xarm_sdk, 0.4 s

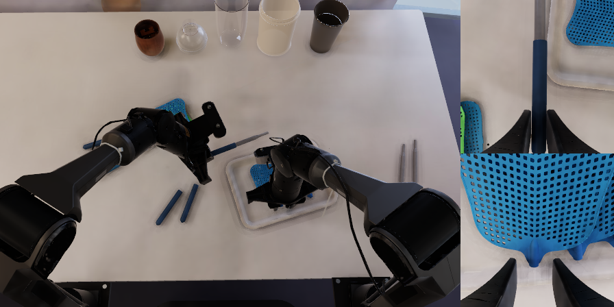R 212 -130 33, -15 -4 -99, 17 -98 1, 28. L 313 40 83, 12 -36 -92, -93 -37 2, 13. Camera 2 -7 858, 38 -1 -93, -1 -100 0
right.set_servo_cartesian([212.4, -130.4, 32.5, 179.3, 8.8, 9.8])
right.set_gripper_position(239)
left.set_servo_cartesian([312.8, 40.1, 82.7, 178.6, -22.5, -68.0])
left.set_gripper_position(114)

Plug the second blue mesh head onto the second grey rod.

right.set_servo_cartesian([212.7, -129.7, 20.3, 179.7, 9.7, 8.6])
right.set_gripper_position(251)
left.set_servo_cartesian([312.6, 40.2, 82.5, 178.6, -22.6, -68.0])
left.set_gripper_position(0)
